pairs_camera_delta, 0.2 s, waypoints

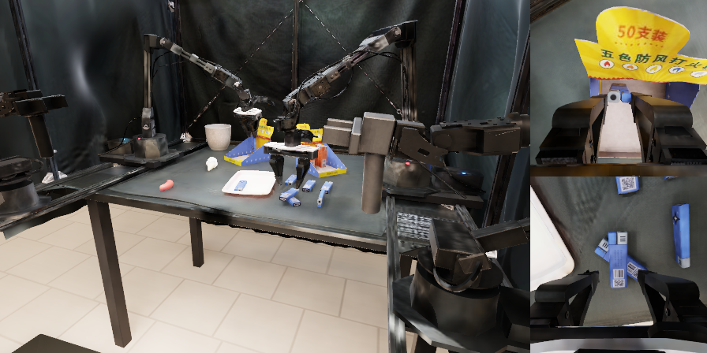R 67 19 877, 0 95 32, 85 16 -50, 45. L -56 -179 1334, 27 83 50, 66 22 -72, 24. Camera 350, 0 -95 -32

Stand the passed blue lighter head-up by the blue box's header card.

R: position x=+1 y=+8 z=+3 rotation rx=+0.0 ry=+0.0 rz=-0.1 grip=+1 | L: position x=+2 y=+9 z=+4 rotation rx=+0.0 ry=+0.1 rz=+0.1 grip=-23
